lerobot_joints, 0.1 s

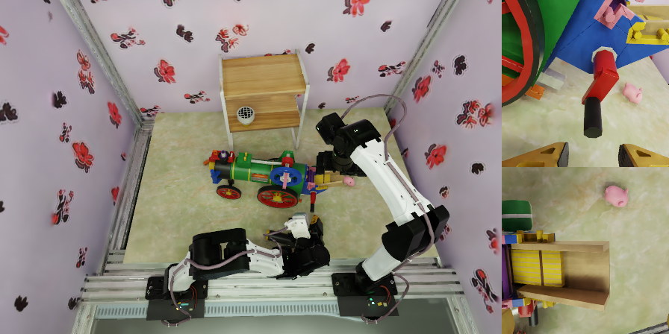R joints 24 94 101 -90 16 32, 299 -225 233, 21 -21 -95, -18 -97 17, 87. L joints -86 119 61 32 -63 -56, 195 -141 98, 92 -31 -22, -16 -84 51, 31. Camera -129 44 961, 53 1 -85, -1 -100 -2
{"right_j1.pos": 24.1, "right_j2.pos": 94.3, "right_j3.pos": 101.1, "right_j4.pos": -89.6, "right_j5.pos": 16.5, "right_j6.pos": 32.3, "right_grip.pos": 94, "left_j1.pos": -85.7, "left_j2.pos": 119.4, "left_j3.pos": 60.9, "left_j4.pos": 31.7, "left_j5.pos": -62.7, "left_j6.pos": -56.1, "left_grip.pos": 33}

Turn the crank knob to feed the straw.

{"right_j1.pos": 24.1, "right_j2.pos": 94.3, "right_j3.pos": 101.1, "right_j4.pos": -89.6, "right_j5.pos": 16.5, "right_j6.pos": 32.3, "right_grip.pos": 95, "left_j1.pos": -85.7, "left_j2.pos": 120.1, "left_j3.pos": 61.3, "left_j4.pos": 30.6, "left_j5.pos": -63.6, "left_j6.pos": -56.3, "left_grip.pos": 33}
